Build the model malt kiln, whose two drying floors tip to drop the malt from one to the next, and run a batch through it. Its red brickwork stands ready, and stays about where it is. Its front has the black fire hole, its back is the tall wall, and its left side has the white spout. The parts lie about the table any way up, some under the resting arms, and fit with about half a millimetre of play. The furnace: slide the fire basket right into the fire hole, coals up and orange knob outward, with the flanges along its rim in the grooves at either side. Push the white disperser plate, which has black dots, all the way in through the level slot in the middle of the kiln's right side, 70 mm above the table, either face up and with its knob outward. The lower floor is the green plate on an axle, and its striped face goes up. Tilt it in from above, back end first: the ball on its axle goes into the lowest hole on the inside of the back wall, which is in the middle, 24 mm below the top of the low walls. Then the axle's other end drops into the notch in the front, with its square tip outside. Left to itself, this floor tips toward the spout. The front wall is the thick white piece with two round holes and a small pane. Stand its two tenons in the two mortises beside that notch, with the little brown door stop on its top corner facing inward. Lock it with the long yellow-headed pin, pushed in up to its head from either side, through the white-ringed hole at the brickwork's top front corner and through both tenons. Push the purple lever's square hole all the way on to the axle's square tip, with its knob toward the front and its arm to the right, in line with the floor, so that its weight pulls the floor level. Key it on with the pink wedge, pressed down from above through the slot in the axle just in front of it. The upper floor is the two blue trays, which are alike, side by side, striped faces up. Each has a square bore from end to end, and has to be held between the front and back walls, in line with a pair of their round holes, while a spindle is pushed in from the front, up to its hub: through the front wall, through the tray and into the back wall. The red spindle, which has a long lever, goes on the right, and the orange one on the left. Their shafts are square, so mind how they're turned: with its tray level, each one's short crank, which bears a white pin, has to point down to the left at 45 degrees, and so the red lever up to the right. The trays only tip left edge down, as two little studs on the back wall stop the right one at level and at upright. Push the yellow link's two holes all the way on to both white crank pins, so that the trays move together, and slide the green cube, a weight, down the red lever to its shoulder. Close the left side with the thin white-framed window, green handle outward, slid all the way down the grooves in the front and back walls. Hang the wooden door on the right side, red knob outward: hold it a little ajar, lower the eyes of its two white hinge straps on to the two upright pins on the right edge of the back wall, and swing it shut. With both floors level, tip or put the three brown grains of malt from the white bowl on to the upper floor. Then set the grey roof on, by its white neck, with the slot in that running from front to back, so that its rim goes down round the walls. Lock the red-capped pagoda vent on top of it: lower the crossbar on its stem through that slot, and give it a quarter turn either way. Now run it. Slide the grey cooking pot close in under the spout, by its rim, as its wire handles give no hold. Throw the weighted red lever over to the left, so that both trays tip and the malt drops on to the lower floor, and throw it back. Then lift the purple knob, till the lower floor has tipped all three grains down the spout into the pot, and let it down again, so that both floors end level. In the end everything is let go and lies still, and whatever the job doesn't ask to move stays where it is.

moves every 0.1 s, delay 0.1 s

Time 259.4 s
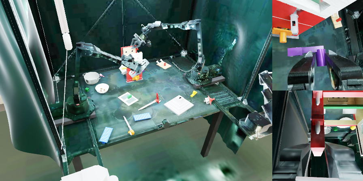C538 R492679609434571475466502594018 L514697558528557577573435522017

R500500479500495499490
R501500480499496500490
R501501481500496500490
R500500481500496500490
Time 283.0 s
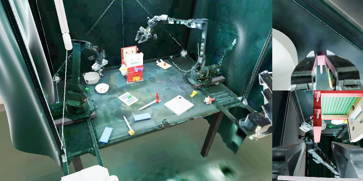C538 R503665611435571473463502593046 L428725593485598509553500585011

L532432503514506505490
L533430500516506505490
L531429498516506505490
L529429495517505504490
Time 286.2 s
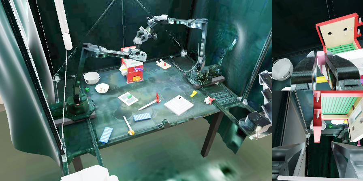C538 R503665611435571473463502593046 L490671567458527587589533532011

L536517478505509518490
L526510483504506511490
L525509482505507511490
L527512480506508513490
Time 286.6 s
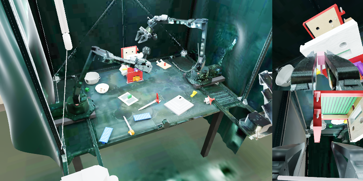C538 R503665611435571473463502593046 L499678562462516591583548527011

L524509482505507510490
L525510478505507510490
L527512477506508512490
L522510480505506510490
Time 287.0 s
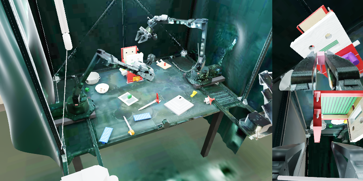C538 R503665611435571473463502593046 L505684557467505594576561523011

L524511476506507510490
L525513474507508511490
L522511476506507509490
L516505485506506499490
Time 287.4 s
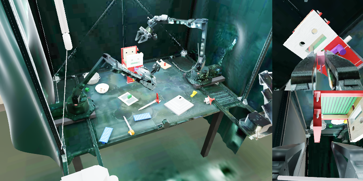C538 R503665611435571473463502593046 L512691551474496597568571521011

L509500496507504490490
L501493508506502482490
L495489515505499479490
L489485521504497478490
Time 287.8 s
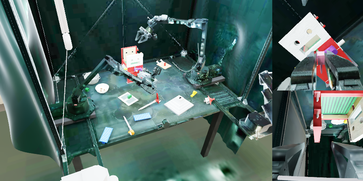C538 R503665611435571473463502593046 L513692552476493597578558523011

L486481523503497477490
L485477521503497476490
L485478519504497476490
L485478519504497476490
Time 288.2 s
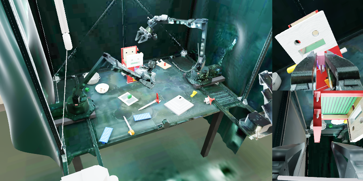C538 R503665611435571473463502593046 L508689561471497596589535528011

L485480518504497476490
L484484518505496477490
L485488516505497480490
L490491510503498486490
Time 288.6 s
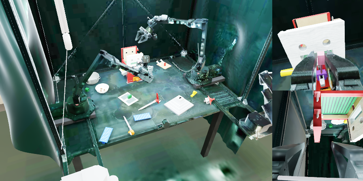C538 R503665611435571473463502593046 L502687568466500594594510534011

L495495504502499491490
L499499499501500495490
L501501497501500497490
L501502498
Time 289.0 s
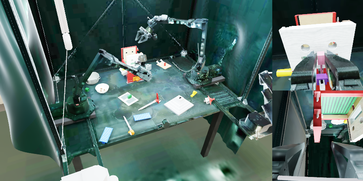C538 R503665611435571473463502593046 L501688569465501594594503535011

L501504498
L501506498
L501507498
L501505498
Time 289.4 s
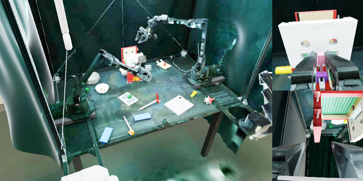C538 R503665611435571473463502593046 L501690569465501594594502535011

L501502498
L502500498
L502499498
L501498498
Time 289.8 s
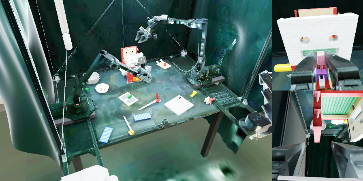C538 R503665611435571473463502593046 L501691569465501594594503535011

L501498498
L501498498
L501498498
L501498499
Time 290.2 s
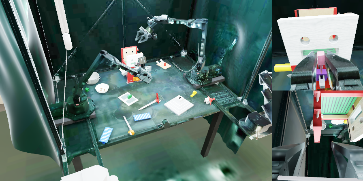C538 R503665611435571473463502593046 L501691569465501594594502535011

L501498500
L501498500
L501498500
L501498500
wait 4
L502502499
L502505497499500499490
L502507497
L502508497
L501509498
L502508498
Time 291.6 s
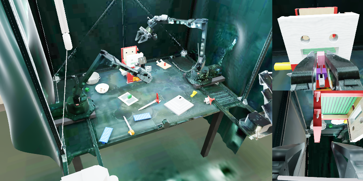C538 R503665611435571473463502593046 L501692569465502594594501535011

L501507499
L502506498
L502505498
L502505498
L501505499
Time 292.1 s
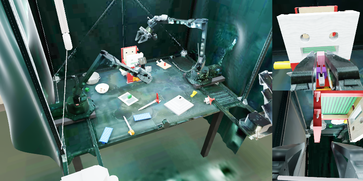C538 R503665611435571473463502593046 L501693569465502594594501535011

L501503499
L501502499
hold
hold
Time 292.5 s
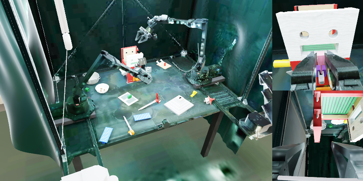C538 R503665611435571473463502593046 L501694569465502594594502535011

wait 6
L500501500
L500502500
L500503500
L500504500
L500504500
L500504500
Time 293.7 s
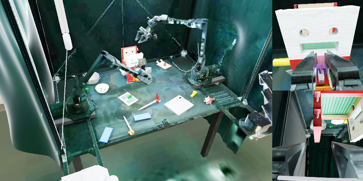C538 R503665611435571473463502593046 L501694569465502594594501535011

L500508500
L500511500
L500500500500500500490
L500500500
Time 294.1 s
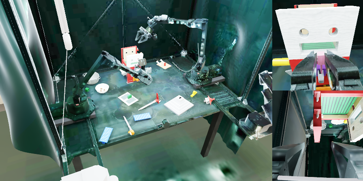C538 R503665611435571473463502593046 L501694569465501594594500535011

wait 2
L500499499
L499497499498501501490
L499495499
L499493499
L498493499
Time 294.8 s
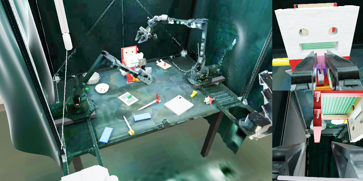C538 R503665611435571473463502593046 L501694569465502594594501535011

L499493498
L498495499
L498494499
L498494499
L498494499
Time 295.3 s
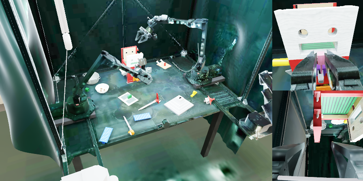C538 R503665611435571473463502593046 L501694569465502594594501535011

L499496499
L499498500
hold
hold
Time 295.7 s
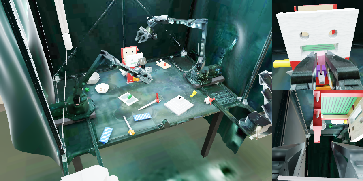C538 R503665611435571473463502593046 L501693569466502594594502534011

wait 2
L500500501501500501490
L500501501
L499502501
L499502501
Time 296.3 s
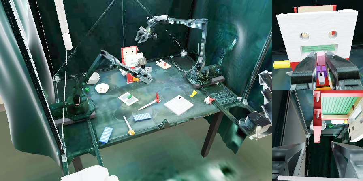C538 R503665611435571473463502593046 L501693569466502594594502534011

hold
L499502501
L499502501
L499502501
L499502501
L499502501
L499502501
L500502500
L500502500
L500502500
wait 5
L500501500500499500490
L500502501
L500503501
L501503500
L501503500
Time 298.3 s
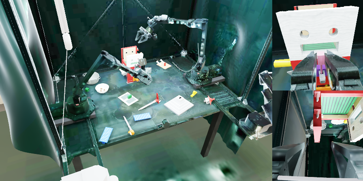C538 R503665611435571473463502593046 L501694568465501594594503535011

L500502501
L500503501
L501505500
L501507500
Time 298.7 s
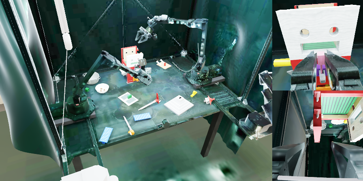C538 R503665611435571473463502593046 L501695569465501594594503535011

L501508500
L501508500
L501507500
L501507500
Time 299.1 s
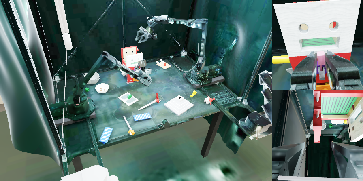C538 R503665611435571473463502593046 L501697569465500594594503535011

L501506500
L501506500
L500504500
L500503500
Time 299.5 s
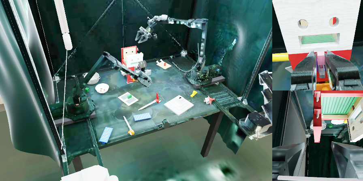C538 R503665611435571473463502593046 L501698569465500594594503535011

L501503500
L501503499
L501503500
L501503500
L500502500
L500500500
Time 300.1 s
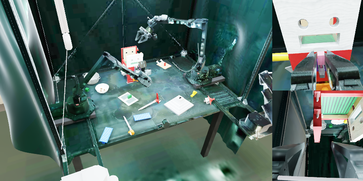C538 R503665611435571473463502593046 L501698569465500594594502535011

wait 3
R500500499500500500509 L500499500500500500526
R500500499500500500509 L499499501500500500526
R500501500500500500505 L500498501501500500519
L500496500
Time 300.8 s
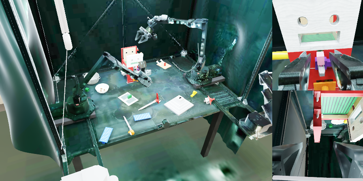C538 R503665611435571473463502593055 L501699569465501594594502535035

R501503493502496500500 L503496493
R501504487504493501500 L506497485
R501506475507487502500 L507493474499501499500
R501506465509483503500 L507489466497503497500
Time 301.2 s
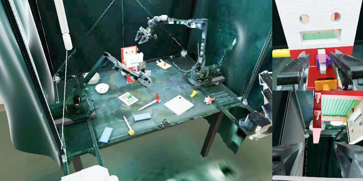C538 R504667609436572472457497590055 L501700566464502593593503536035

R501504460509481503500 L495480467493505492500
R502503460509481503500 L482470472489506488500
R503502472506487502500 L483474484492505491500
R503500472507487502500 L480476486491505491500
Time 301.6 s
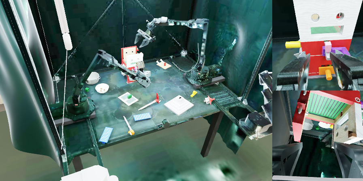C538 R504668597440573467440487579055 L498695556470516594595497531035

R503499470509485502500 L476477482488506490500
R503499473507487502500 L481479485491505491500
R503498471507486502500 L480479484491505491500
R503496469508484503500 L476480481489506490500
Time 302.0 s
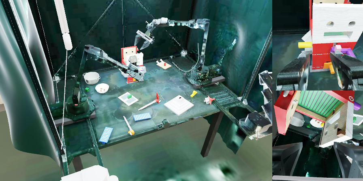C538 R504668590443574465430479568055 L491690551477531592596491527035

R503497474506487502500 L482481485491506492500
R503494471507486502500 L480482484490507493500
R503493470509484503500 L476481482488507492500
R501492475507487503500 L481483485491506493500
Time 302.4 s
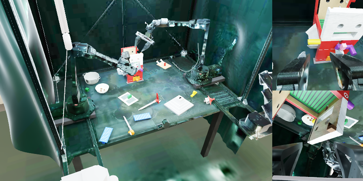C538 R505668581448577462420473553055 L484684545487546588596482523035

R501491473507486504500 L480484485491506493500
R501491470509484504500 L477484482489507492500
R500492476507488504500 L482486486491506493500
R500492472508486504500 L480486485491506493500
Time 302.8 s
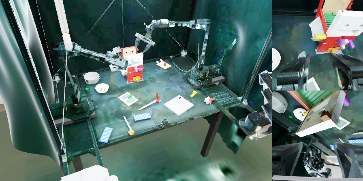C538 R506667572453578460414467538055 L477678540498558581594474521035

R501492470509484505500 L476484483489507492500
R500493476507487504500 L481486487491505494500
R501494473507486504500 L480487487490505494500
R501495471509484504500 L475487485488506493500
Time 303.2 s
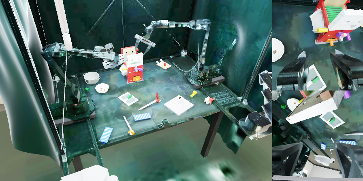C538 R506666564456580460410461522055 L470672534510568573592467518035

R500496476507487503500 L480489490492504494500
R500497472507485503500 L480489488491505494500
R500499470509483504500 L477487484489507493500
R499501477507487503500 L482490490492505494500
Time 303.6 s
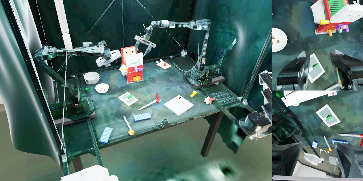C538 R507665556459582460410457502055 L462666528523575561589458517035

R499500472507486503500 L485492492493503495500
R499500470509484503500 L486493491493504497500
R500500464511481503500 L490495494495503499500
R501499461511479504500 L496499499
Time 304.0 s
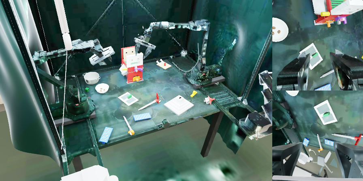C538 R507665546464585461413455482055 L457663524531579553587453518035

R501500461511479504500
R501500462511480504500 L501499503
R500499462511480504500 L502499503
R501499462511479504500 L502499503
